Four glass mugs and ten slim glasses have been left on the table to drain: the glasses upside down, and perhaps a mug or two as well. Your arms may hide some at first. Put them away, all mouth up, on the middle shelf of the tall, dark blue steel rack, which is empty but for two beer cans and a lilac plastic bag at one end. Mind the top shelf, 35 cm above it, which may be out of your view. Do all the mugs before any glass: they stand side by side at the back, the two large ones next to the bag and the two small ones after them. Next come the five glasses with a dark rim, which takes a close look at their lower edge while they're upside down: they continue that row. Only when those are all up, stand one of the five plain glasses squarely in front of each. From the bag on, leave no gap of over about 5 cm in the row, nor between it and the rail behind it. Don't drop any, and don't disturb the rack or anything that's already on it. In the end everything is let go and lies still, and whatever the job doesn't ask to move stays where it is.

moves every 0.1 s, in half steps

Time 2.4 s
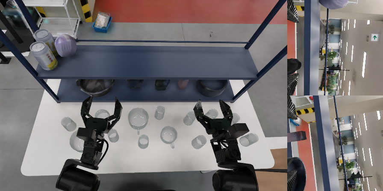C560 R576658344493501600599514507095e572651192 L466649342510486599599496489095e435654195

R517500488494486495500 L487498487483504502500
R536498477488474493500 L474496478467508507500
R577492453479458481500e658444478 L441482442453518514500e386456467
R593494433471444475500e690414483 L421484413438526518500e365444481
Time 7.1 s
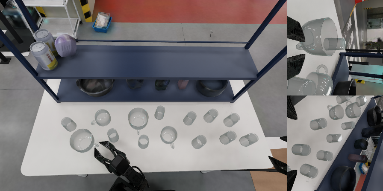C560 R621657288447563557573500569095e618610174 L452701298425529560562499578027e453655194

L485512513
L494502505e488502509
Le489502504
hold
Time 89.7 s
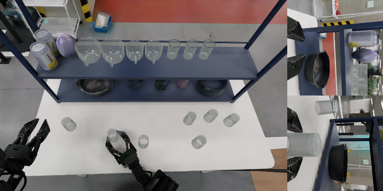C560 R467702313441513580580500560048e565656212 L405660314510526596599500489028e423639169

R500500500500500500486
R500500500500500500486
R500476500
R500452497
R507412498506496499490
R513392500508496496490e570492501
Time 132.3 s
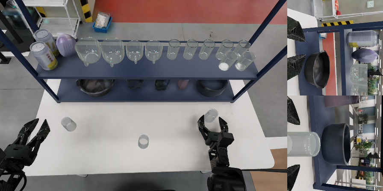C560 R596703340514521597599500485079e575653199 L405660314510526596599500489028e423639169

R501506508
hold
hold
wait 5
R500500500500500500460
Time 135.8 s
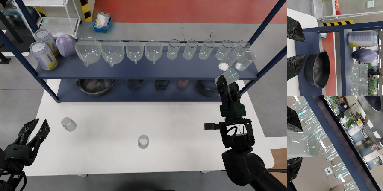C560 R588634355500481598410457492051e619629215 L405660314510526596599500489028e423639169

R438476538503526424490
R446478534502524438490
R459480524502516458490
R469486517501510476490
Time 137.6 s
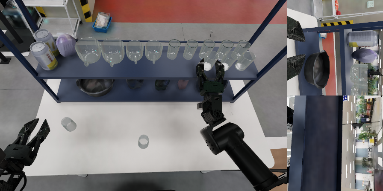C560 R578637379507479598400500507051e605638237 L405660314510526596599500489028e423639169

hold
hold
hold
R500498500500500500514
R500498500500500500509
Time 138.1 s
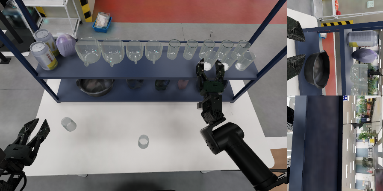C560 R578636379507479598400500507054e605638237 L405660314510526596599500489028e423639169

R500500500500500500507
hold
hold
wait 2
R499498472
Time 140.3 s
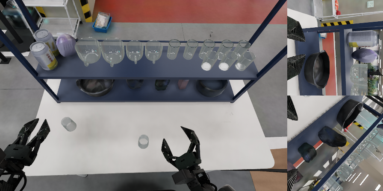C560 R531672307464519592572442540093e607632184 L405660314510526596599500489028e423639169

R404556418430508567500
R414542431440512555500
R426534442449514544500
R447522461464512530500
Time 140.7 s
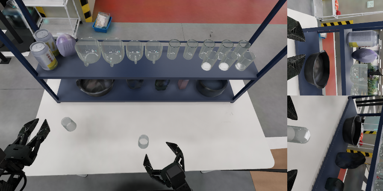C560 R515681294460542582588491547094e594635175 L405660314510526596599500489028e423639169

R462512473475510519500
R481504485487504510500
R491496495
hold
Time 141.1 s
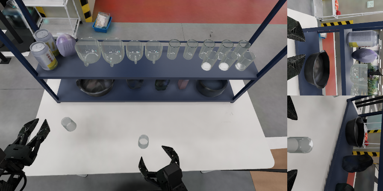C560 R512683291460546579589500545094e589637173 L405660314510526596599500489028e423639169

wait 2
R494520511508500503495
R491542521514500508495
R487572530517500508488
R482582539521502509490
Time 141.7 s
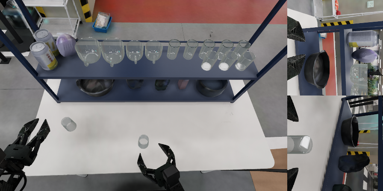C560 R509691297458533584589500545087e586640176 L405660314510526596599500489028e423639169

R479574544518500509490
R476564544515500507494
R480542542512500504500
R481530534508500503500e490526555
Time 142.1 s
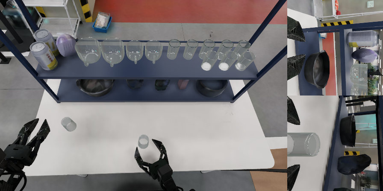C560 R505702304457522587590500544079e579647185 L405660314510526596599500489028e423639169

R490512520e505514536
R495504506
hold
hold
hold
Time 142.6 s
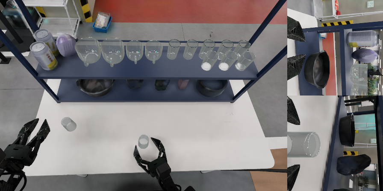C560 R505703306456521587589500545079e580649189 L405660314510526596599500489028e423639169

R499500502500500500460
R500500500500500500460
R500500500500500500463
R500502500500500500480
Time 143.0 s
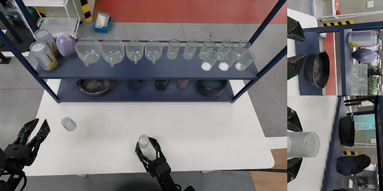C560 R504703306456521588589500545051e580649190 L405660314510526596599500489028e423639169

R500502500500500500487
R500502500500500500487
R500502500500500500487
R501478496500498500490
R500454490498496499490
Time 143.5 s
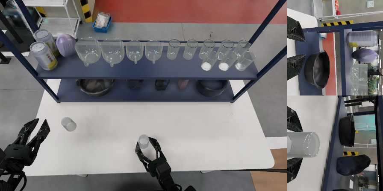C560 R505701306456522587589500545051e582648189 L405660314510526596599500489028e423639169

R506414492509490489490
R511388496518486481490
R523374516536482460490
R531374529550478442490
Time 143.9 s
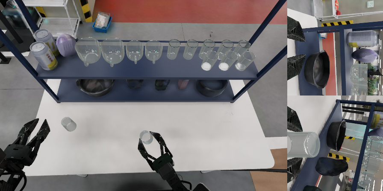C560 R508680307451518585580471552051e594643189 L405660314510526596599500489028e423639169

R539386548558480431490
R540394556563482425490
R540402559564486423490
R539406561567488423490
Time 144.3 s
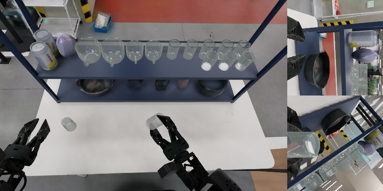C560 R517660318448507585541415532051e608637200 L405660314510526596599500489028e423639169

R542414560566494422490
R546418561566502422490
R548426562563510422490
R553436566558518421490
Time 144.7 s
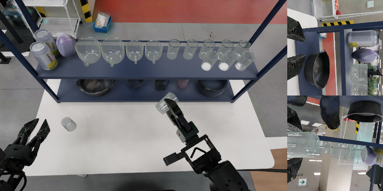C560 R527644331453496588483402486051e615633211 L405660314510526596599500489028e423639169

R559446568552526419490
R563452569550534420490
R565460570543540422490
R568468573537546423490
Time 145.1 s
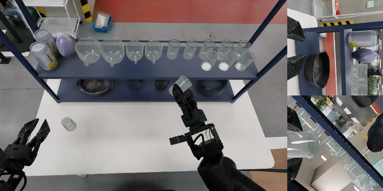C560 R541635346473488595425440471051e613635219 L405660314510526596599500489028e423639169

R566472569530548425490
R564480567522550429490
R553484556514544443490
R544486544510538455490
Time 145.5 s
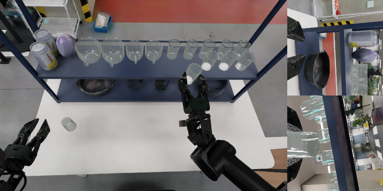C560 R554632358499481598401487496051e609637228 L405660314510526596599500489028e423639169

R528488529504526468490
R518492522502518478490
R509492512502508491490
R502496504
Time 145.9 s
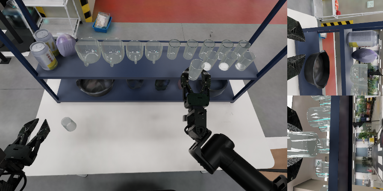C560 R558631361507479598400500507051e607638232 L405660314510526596599500489028e423639169

hold
hold
R501504528
R503510555
R508510575
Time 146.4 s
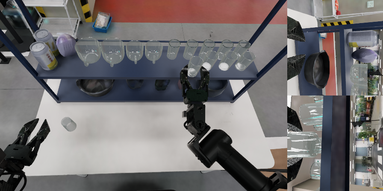C560 R558633369506480598400500506051e604639235 L405660314510526596599500489028e423639169

R508510585
R506514561
R502518530
R500514510
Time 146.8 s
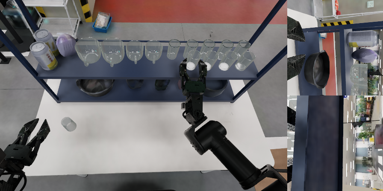C560 R559637379507479598400499507051e598641241 L405660314510526596599500489028e423639169

R498504503
R499496502
hold
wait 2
R498498499501500498514
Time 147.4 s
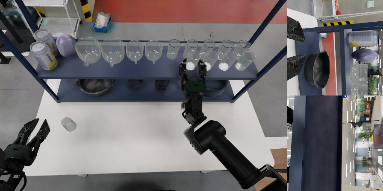C560 R559637379507479598400500507051e597641242 L405660314510526596599500489028e423639169

R500498500501500498509
R500500500500500500507
hold
hold
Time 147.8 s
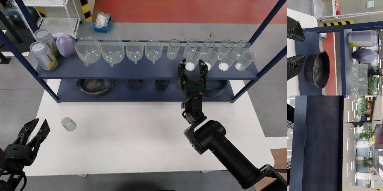C560 R559636379507479597400500507058e598641241 L405660314510526596599500489028e423638169

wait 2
R497498475
R496496449
R494496417503494525500 Le479486494
R492492395505488552500 Le473482492
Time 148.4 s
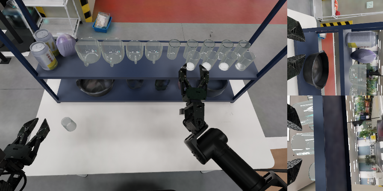C560 R558634367507477597401486504058e601641234 L405660314510525596599500489028e422638168

R501504407501482577500 L500506497
R508512428499478593500
R520522458490482598500
R524532478480482598500 Le478484496
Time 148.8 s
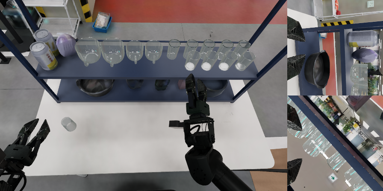C560 R560638355505488599434426494058e600644221 L405660314510525596599500489028e421637168

R531528493478486597500 Le475482496
R534530501477490596500
R542528497477496596500 L513520500496494499517
R547526491474500596500 L526538500490488500517
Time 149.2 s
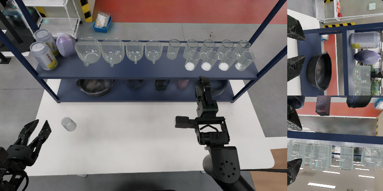C560 R566646355499510599502401510058e601644213 L405664313507528596600501493036e420636167

R555528472477504596500 L545552497488484499534
R569524457481508597500 L550556498488482499526
R581534434480514598500 L552564495485478496539e508508503
R594532421479518595500 L549562495482476497528e503510512
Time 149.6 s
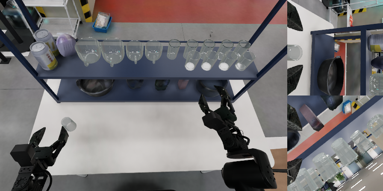C560 R577653345490523597569431523058e595645197 L412677312491539592600501510075e424638168

R595534407482518592500 L541550493484480495525
R598532399484518586500 L524530496488480496513
R588532406486516570500 L511512499494490498506e488502509
R578524419490516555500e485472438 L509498502e468488503
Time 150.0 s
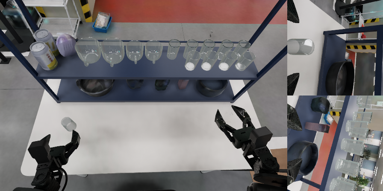C560 R592658326484525595597486520058e582644181 L417682312482545587598499520094e426641170

R555518442492510537500e515468451
R540520458492506519500 L501504496
R519510479497502510500 L500504497
R509508492e509490492 L498502496e481492498
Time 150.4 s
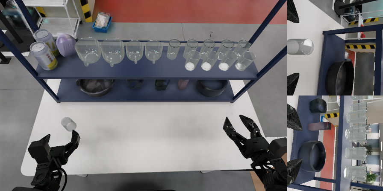C560 R598660320484526595599501517058e583641175 L417682312483545587598500520094e424640170

R504504498e514492495 Le483492499
R501504498
hold
hold
hold
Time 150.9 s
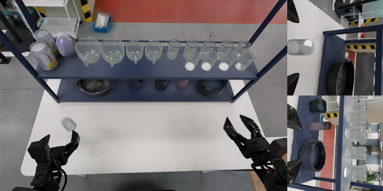C560 R598660320484526595599501517058e584640175 L417682311483546587598500520094e423639170

hold
hold
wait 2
L497522513509500502495
L494544524516500502495
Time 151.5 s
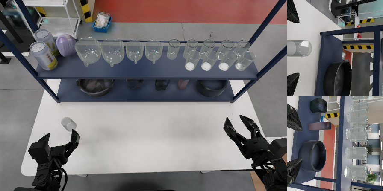C560 R598660319484526595599500517058e585640175 L416684313482541590598500520092e423640171

L497574530519500502487
L493580542524498506489e512536550
L494576546520498503490e503538565
L494564551516502502494
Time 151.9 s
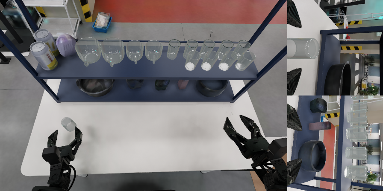C560 R598660319484526595599500517058e585640175 L414698321480526595598500520080e426646180

L494540546510502503500
L493530538509500502500
L499512524
L501506508e487500513
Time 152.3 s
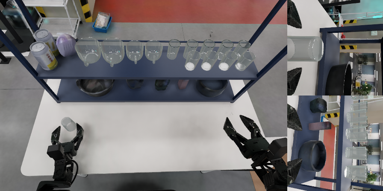C560 R598660319484526595599500517058e585640175 L413703327480521596598500520078e427650189

L502496504e485496503
L503498502
hold
hold
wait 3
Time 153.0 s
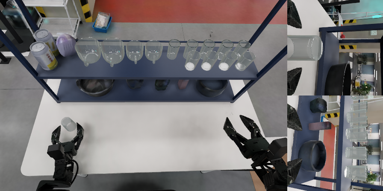C560 R598660319484526595599500517058e585640175 L413703327481520596598500520078e426650189

L500500500500500500460
L500500500500500500460
L500500500500500500465
L500500500500500500483
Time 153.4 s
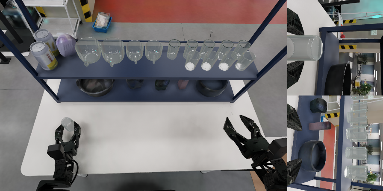C560 R598660319484526595599500517058e585640175 L413703327481520596598500520051e426650189

L500500500500500500486
L500500500500500500486
L500500500500500500486
L500476503
L501452506
L507410511501508511490
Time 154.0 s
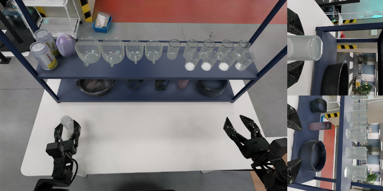C560 R598660319484526595599500517058e585640175 L414697328481521596598501519051e423648187

L517388513502516520490e440466479
L545378520509528540490
L570384524513540558490
L590398527519546570490
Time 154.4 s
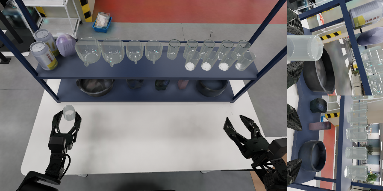C560 R598660319484526595599500517058e585640175 L424674332498511599594534498051e409641187

L598400530526548578490
L604402530532544576490
L602398531539542573490
L605402531545538573490
